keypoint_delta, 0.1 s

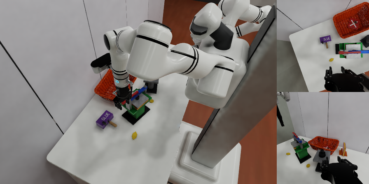R 178 720 846, -90 42 -11, -12 0 99, 39. L -65 635 464, 0 100 0, 70 0 72, 39. Camera 912, 0 77 64, 100 0 0

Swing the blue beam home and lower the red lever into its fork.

done
